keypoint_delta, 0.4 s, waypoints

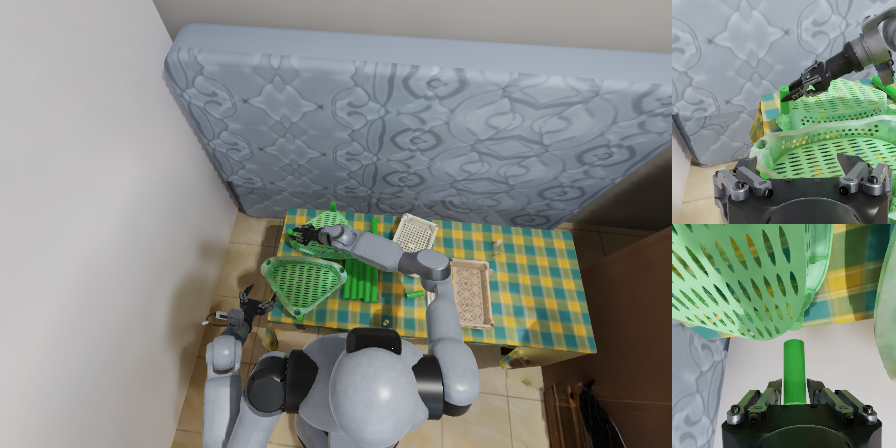R -203 1278 584, -77 56 31, -37 0 -93, 29. L -268 1171 315, 22 56 80, 96 1 -28, 90. Camera 1390, -1 90 44, 100 1 0

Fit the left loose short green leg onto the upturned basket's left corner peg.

R500515500489500472510500525
